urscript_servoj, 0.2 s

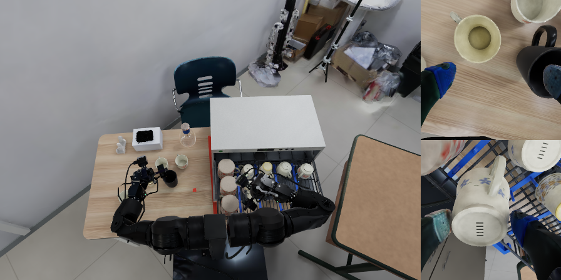R joints 39 70 -58 131 67 -10 -86, 162 -168 201, 0 3 -100, 74 -67 -3, 58. L joints -27 -53 35 79 -68 26 56, 334 299 131, 36 4 -93, 29 -95 7, 91. Camera -129 16 1263, 50 -2 -87, -7 -100 -2
servoj([0.6773, 1.2225, -1.0125, 2.2932, 1.1740, -0.1738, -1.4945]) # right
rq_move(93) # right
servoj([-0.4677, -0.9311, 0.6078, 1.3870, -1.1952, 0.4542, 0.9802]) # left
rq_move(2) # left

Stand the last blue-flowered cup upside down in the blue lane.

servoj([0.6836, 1.2188, -1.0159, 2.2891, 1.1545, -0.1841, -1.5187]) # right
rq_move(207) # right
servoj([-0.7186, -0.8360, 0.7079, 1.1062, -1.1167, 0.4650, 1.1752]) # left
rq_move(1) # left
